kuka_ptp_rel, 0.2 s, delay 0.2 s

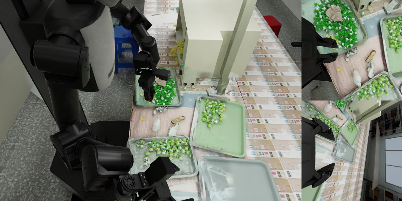R joints 4 -7 -47 -129 31 47 92, 376 -449 234, 75 30 -58, 36 -93 -1, 92. L joints -31 43 -67 -121 118 43 81, 248 75 52, 16 -8 -98, -40 -92 1, 16. Camera 263 -695 913, -1 66 -75, 100 2 0

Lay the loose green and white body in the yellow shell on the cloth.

L: PTP_REL {A1 0.20, A2 0.79, A3 0.32, A4 -0.22, A5 0.12, A6 -0.96, A7 -0.19}
L: GRIP(15.7)
